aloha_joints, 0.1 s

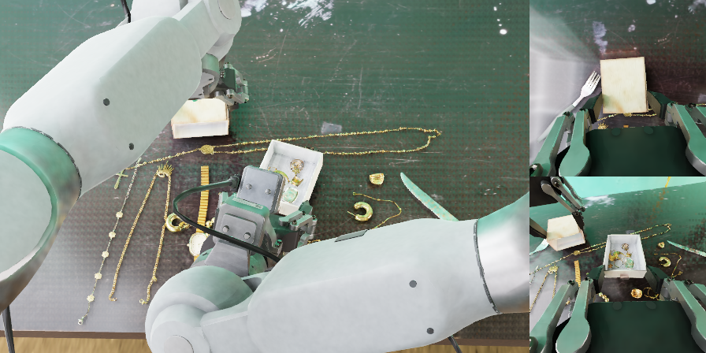R joints 23 87 -88 83 129 32 84, 608 -2 36, 72 -33 -62, -41 -91 1, 64. L joints -30 -85 93 -38 -152 42 -34, 751 82 28, 32 -1 -95, -1 -100 0, 69. Camera 106 69 885, 53 -6 -85, -11 -99 0
[-0.517, -1.483, 1.627, -0.670, -2.653, 0.727, -0.597, 0.69, 0.399, 1.522, -1.541, 1.441, 2.260, 0.564, 1.460, 0.64]

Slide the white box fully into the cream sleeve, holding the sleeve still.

[-0.532, -1.488, 1.641, -0.666, -2.659, 0.724, -0.594, 0.55, 0.397, 1.506, -1.459, 1.429, 2.293, 0.409, 1.384, 0.58]
